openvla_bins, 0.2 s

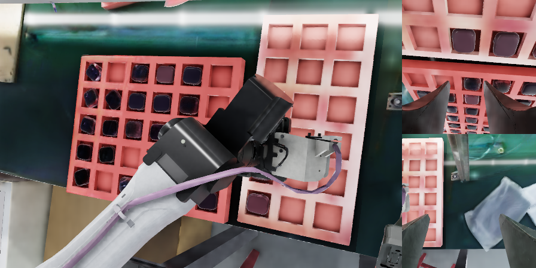R 236 81 347, 33 -78 52, 91 13 -39, 87. L 80 12 645, 48 -4 88, -7 99 8, 42. Camera 723, -40 -5 -92

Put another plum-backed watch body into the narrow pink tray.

128 128 128 128 128 128 255 112 136 134 127 126 128 119
